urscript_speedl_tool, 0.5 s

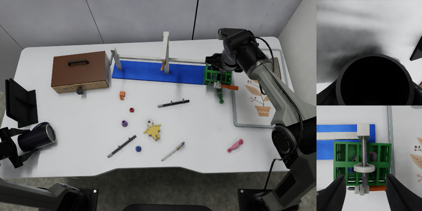R 199 662 430, 6 93 37, 99 -1 -12, 45. L -519 805 211, 33 79 51, -35 -40 85, 71. Camera 844, -4 92 40, 100 4 0

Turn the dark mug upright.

speedl(in_tool([0.000, 0.000, 0.000, 0.00, 0.00, 0.00]), a=5) # right
rq_move(137) # right
speedl(in_tool([-0.039, 0.017, -0.053, 0.02, 0.11, 0.07]), a=5) # left
rq_move(179) # left
